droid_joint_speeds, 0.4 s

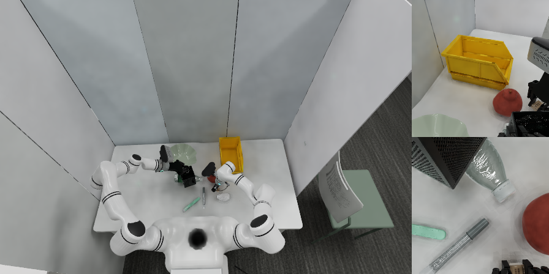R joints 47 111 -115 -67 -137 -78 171, 362 -94 35, 10 14 -99, 78 -63 -1, 20. L joints -65 -65 177 69 172 -33 -253, 427 75 187, 23 -71 -67, -95 -31 0, 3. Camera -173 -30 1371, 57 -1 -82, -3 -100 -1

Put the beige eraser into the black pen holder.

[0.24, -0.20, 0.25, -0.63, 0.18, -0.58, 0.39, 1.00, 0.00, 0.00, 0.00, 0.00, 0.00, 0.00, 0.00, 1.00]
